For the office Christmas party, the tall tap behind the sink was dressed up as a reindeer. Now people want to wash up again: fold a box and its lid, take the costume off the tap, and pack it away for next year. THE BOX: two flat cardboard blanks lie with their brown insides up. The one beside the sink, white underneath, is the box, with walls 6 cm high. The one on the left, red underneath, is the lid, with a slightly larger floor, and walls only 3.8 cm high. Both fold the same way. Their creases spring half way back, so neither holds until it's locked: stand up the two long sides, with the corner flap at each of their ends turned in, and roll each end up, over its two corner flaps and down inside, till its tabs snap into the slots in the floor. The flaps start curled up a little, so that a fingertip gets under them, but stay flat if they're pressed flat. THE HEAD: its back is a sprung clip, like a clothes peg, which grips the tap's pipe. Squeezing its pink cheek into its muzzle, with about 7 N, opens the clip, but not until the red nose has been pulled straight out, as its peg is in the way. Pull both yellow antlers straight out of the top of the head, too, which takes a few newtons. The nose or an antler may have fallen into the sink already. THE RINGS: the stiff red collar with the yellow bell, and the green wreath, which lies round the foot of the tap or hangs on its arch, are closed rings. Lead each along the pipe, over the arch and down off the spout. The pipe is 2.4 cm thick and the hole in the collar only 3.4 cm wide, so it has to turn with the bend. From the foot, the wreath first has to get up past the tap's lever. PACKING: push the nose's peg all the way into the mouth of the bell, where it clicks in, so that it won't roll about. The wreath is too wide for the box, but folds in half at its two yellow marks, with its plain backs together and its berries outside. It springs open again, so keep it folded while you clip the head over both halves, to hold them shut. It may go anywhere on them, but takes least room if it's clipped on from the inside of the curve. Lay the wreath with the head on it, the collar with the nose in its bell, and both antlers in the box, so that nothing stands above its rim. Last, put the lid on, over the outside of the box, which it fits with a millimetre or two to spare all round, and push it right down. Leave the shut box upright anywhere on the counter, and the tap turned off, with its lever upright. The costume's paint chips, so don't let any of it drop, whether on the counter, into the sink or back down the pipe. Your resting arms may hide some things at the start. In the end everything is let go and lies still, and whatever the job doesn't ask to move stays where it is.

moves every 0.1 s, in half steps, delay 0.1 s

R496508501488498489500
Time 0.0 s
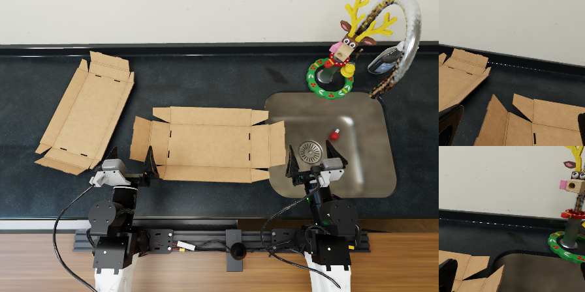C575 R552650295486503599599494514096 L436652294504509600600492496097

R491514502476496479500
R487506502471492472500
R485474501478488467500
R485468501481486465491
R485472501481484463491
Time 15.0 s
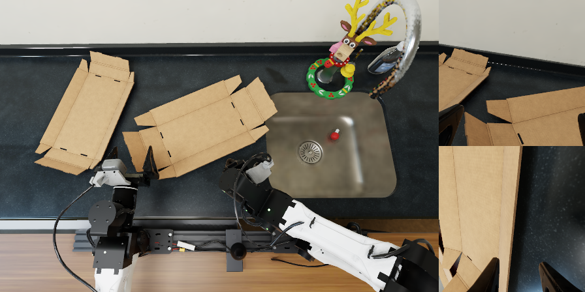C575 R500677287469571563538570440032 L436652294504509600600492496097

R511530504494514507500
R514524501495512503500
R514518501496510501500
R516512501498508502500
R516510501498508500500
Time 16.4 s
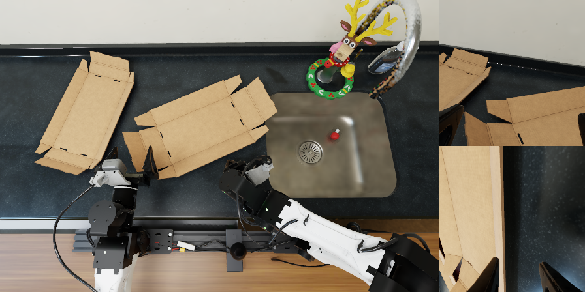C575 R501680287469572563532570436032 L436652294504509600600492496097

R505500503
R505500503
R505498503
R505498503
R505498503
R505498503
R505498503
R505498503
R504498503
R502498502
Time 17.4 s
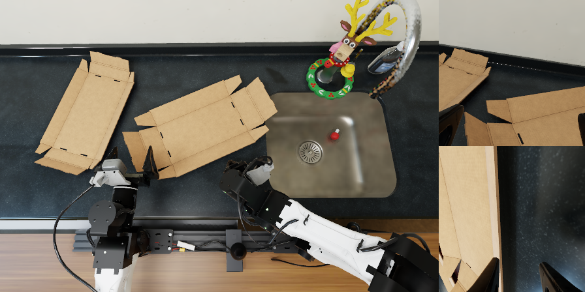C575 R501681287470572563532569436032 L436652294504509600600492496097

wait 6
R493508513
R485518521
R485530523
R489526512
R485518511498496498500
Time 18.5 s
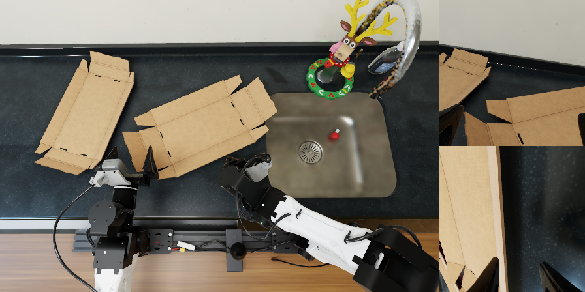C575 R501683291471571564529571435032 L436652294504509600600492496097

R481512512
R481516512
R481514512498494498500
R477510512500494498500
R475508513500494500500
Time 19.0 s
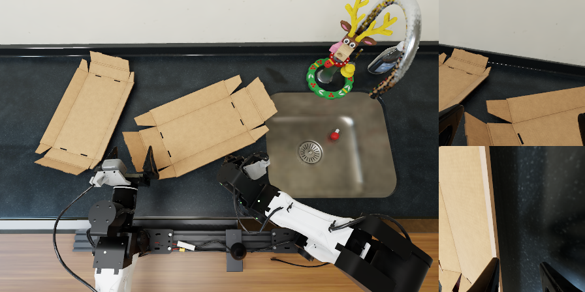C575 R500686293472571565528571435032 L436652294504509600600492496097

R474506515500494500500
R477500514500494500500
R477494512500492500500
R478490510502492502500
R476490507502492502500
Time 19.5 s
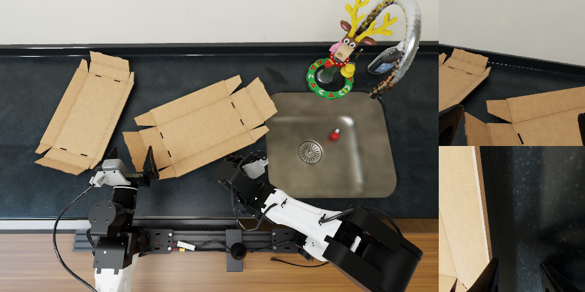C575 R500689294473571565528570435032 L436652294504509600600492496097

R476492505500492502500
R478494506500492500500
R478492506500492500500
R478492506500492500500
R478492506500492500500
R478492506500492500500
R478492506500492502500
R478492506500492502500
R478492506500492502500
R478492506500492500500
R478492506500492500500
R481494504
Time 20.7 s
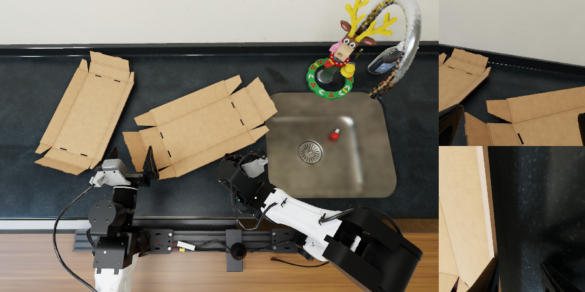C575 R499688295472571565529571436032 L436652294504509600600492496097

R485498501
R485498501
R485498501
R485498501
R485498501
R485498501
R490498500
R494500499
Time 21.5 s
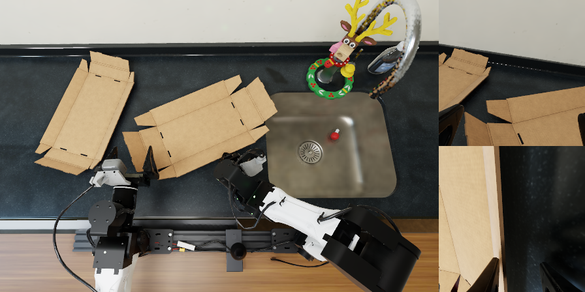C575 R497688295471571565529571436032 L436652294504509600600492496097

R494500499
R494500499
R496500499
R496500499
R496500499
R496500499
R496500499
R496500499
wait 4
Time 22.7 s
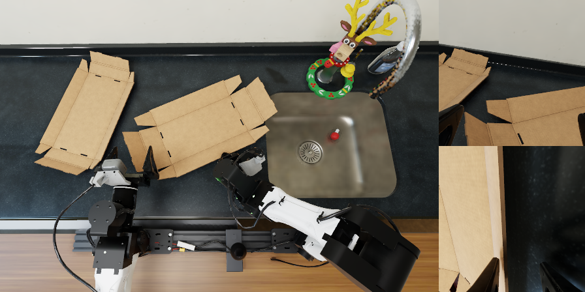C575 R497688295470571564530571436032 L436652294504509600600492496097

R493500513
R486500528
R484500538
R486498540
R488496528
R489496524
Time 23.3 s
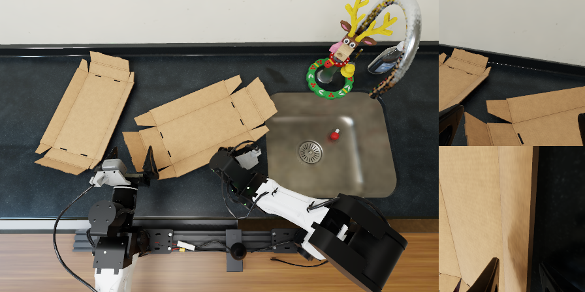C575 R494688300471572563531570435032 L436652294504509600600492496097

R491498523
R493498525
R493496523
R494494519
R498496510502502502490
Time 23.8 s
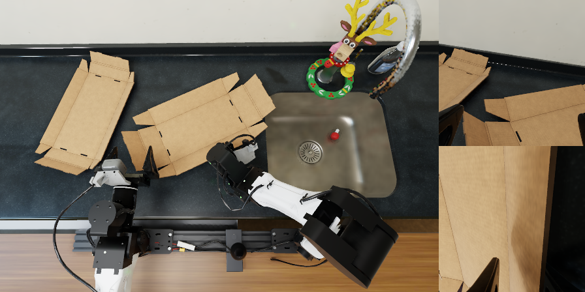C575 R492688304471572563531570435032 L436652294504509600600492496097

R501498504502502502490
R504498501502502502484
R504498499502502502488
R507498495502502502483
R507498493502502502488
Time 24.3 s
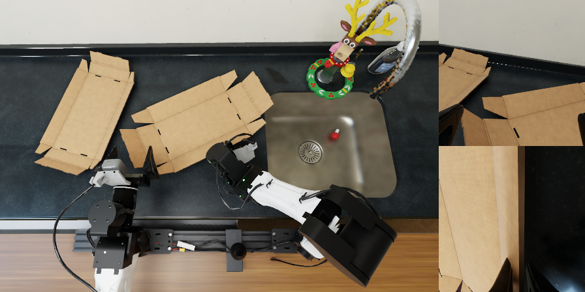C575 R492688304470571563531570436008 L436652294504509600600492496097

R510502492
R510506490
R512506490
R512506490
R512506490
R512506490
R512506490
R512504492
R512504492
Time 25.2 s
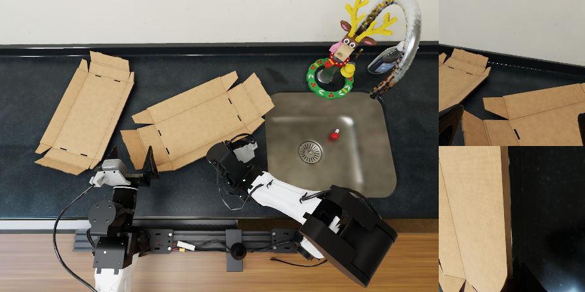C575 R492687305470571564531571436002 L436652294504509600600492496097

R507504495
R507504495
R507504495
R507504495
R507504495
R507504495
R505504497
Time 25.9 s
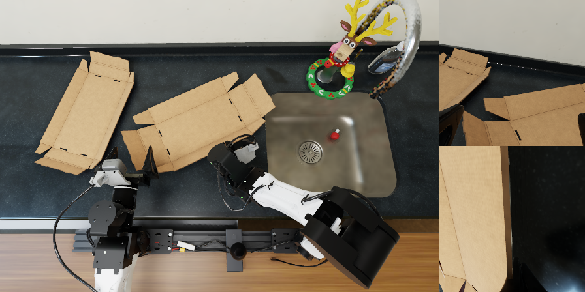C575 R492687304470571564531571436002 L436652294504509600600492496097

R504504499
R502504498
R502504498
R502504498
R502504498
R502504498
R504504499
R504504499
R502504498
R502504498
R502502502485502493499
R501500506472502488499
R494496511464500485499
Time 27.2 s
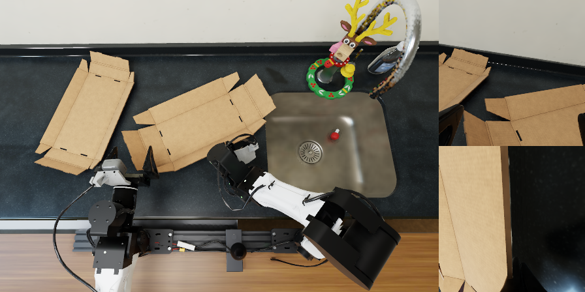C575 R493687304472574562531568433002 L436652294504509600600492496097

R489498514462498484499
R484500519460496486499
R481502521460496486499
R483504523460496486499
R481506523460496486499
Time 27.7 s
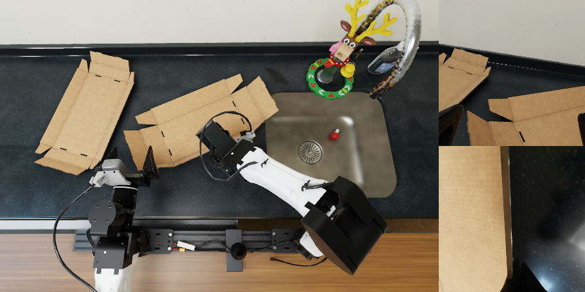C575 R493686304484591538537541417002 L436652294504509600600492496097

R481508523462496486499
R483510523462496486499
R483512523460496486499
R483512523460494486499
R509514535475478491499
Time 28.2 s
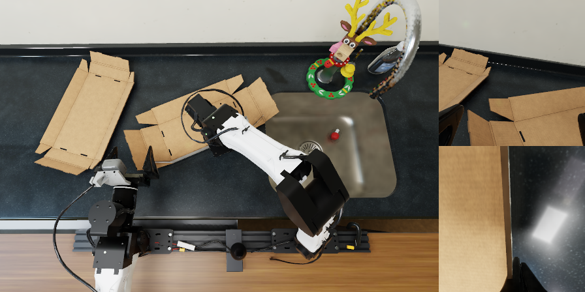C575 R492685306497600509540509409002 L436652294504509600600492496097

R534512544490464498499
R557512551496450499499
R567514553498444500499
R566514548498440498499
R565514542496436497499
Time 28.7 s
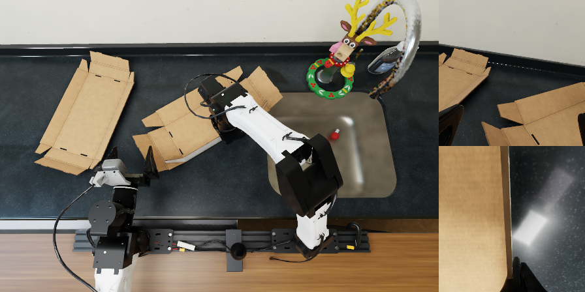C575 R501685314499600501555502417002 L436652294504509600600492496097

R545512532498450498499
R541512531498452498499
R535512528498456498499
R536512532498456498499
R525512526498468498499
